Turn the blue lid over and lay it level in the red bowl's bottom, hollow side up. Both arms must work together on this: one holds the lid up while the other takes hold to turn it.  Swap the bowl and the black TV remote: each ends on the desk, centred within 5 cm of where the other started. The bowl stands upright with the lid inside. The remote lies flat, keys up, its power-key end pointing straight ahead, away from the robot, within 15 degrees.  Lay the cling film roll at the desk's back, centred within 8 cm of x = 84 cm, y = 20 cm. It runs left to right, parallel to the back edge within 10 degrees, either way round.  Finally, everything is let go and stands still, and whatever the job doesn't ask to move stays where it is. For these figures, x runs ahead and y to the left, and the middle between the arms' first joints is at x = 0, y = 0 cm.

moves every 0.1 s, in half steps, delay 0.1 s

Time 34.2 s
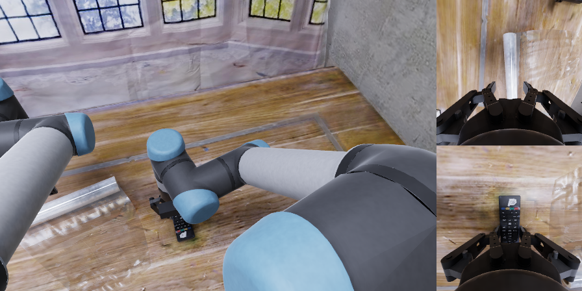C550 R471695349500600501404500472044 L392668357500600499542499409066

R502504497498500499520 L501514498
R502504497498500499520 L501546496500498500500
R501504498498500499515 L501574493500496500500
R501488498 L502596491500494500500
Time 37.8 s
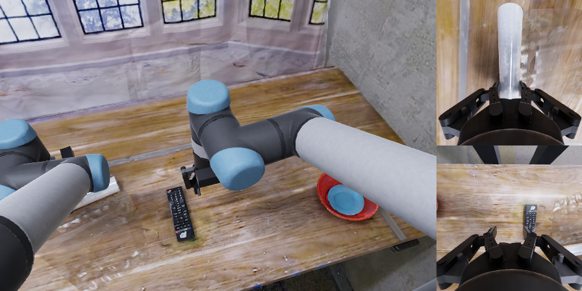C550 R494666350501600500404501472064 L392694355500600500546500411043

hold
L500494500
L500488500
L501468511
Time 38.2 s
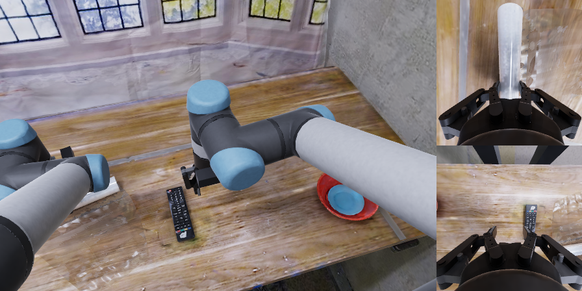C550 R494666350501600500404501472064 L392694355500600500546500411043

L503450522502502501490
L508448565506506502490
L512458598510508503490
L519474636512512504490
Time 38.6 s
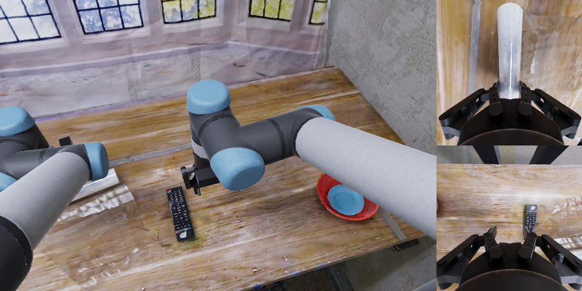C550 R494666350501600500404501472064 L393688362499600501545502411043

L520484647512512504490
L523492657512514507490
L522494654514512505490
L524494655514514505490
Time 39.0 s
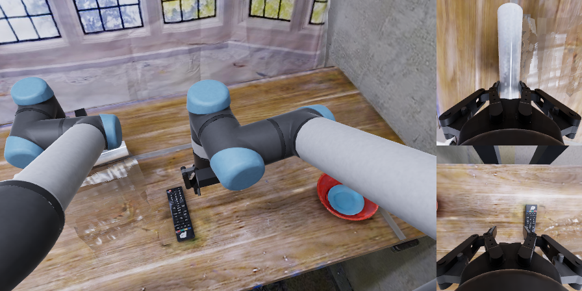C550 R494666350501600500404501472064 L396685388497600509538510408043

L524496655512514504490
L524502642511512506490
L522506628509510505490
L515520588508508503490
